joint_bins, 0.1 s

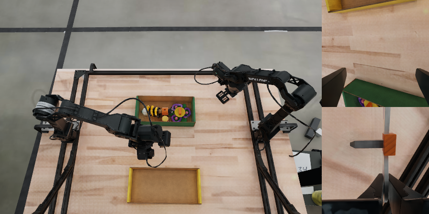R joints -50 93 49 -47 24 5, 233 -362 50, 24 -31 -92, 51 -76 39, 4. L joints -9 102 75 -34 -3 86, -64 30 133, -2 -49 -87, 9 87 -49, 79. Camera -301 6 1047, 41 1 -91, 0 -100 -1

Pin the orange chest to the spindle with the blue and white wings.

137 117 125 127 129 124 0 128 128 128 128 128 128 255
